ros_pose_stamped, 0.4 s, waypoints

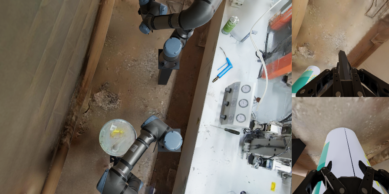R -391 -427 -365, -1 66 -75, -100 2 4, 88. L -149 523 18, 14 -18 -97, 92 39 6, 31. Camera -165 -284 1435, 0 20 -98, 100 2 0
right_pose: {position: {x: -0.3909, y: -0.4270, z: -0.3646}, orientation: {x: -0.650, y: 0.672, z: 0.261, w: 0.242}}
right_gripper: {position: 0.0876}
left_pose: {position: {x: -0.1491, y: 0.5227, z: 0.0182}, orientation: {x: 0.551, y: 0.827, z: -0.036, w: 0.111}}
left_gripper: {position: 0.0314}

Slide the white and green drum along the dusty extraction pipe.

right_pose: {position: {x: -0.3903, y: -0.4270, z: -0.3645}, orientation: {x: -0.650, y: 0.671, z: 0.262, w: 0.243}}
left_pose: {position: {x: -0.2811, y: 0.4188, z: -0.0488}, orientation: {x: 0.424, y: 0.896, z: -0.032, w: 0.127}}
left_gripper: {position: 0.0131}
